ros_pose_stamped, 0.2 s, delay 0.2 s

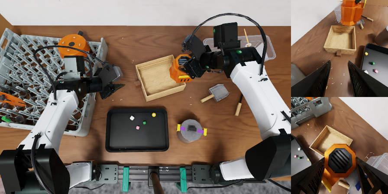R 413 -119 201, 40 48 -78, 77 -64 0, 68. L 350 141 161, 38 -71 -59, -90 -43 -6, 39. Camera 64 35 789, 33 1 -94, 1 -100 0
right_pose: {position: {x: 0.4130, y: -0.1190, z: 0.2005}, orientation: {x: -0.855, y: -0.401, z: -0.300, w: 0.139}}
right_gripper: {position: 0.0684}
left_pose: {position: {x: 0.3495, y: 0.1411, z: 0.1611}, orientation: {x: 0.745, y: -0.489, z: 0.397, w: 0.217}}
left_gripper: {position: 0.0387}

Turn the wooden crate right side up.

right_pose: {position: {x: 0.4307, y: -0.0541, z: 0.2010}, orientation: {x: -0.801, y: -0.492, z: -0.291, w: 0.175}}
right_gripper: {position: 0.0274}
left_pose: {position: {x: 0.3004, y: 0.1683, z: 0.1865}, orientation: {x: 0.750, y: -0.404, z: 0.462, w: 0.247}}
left_gripper: {position: 0.0400}
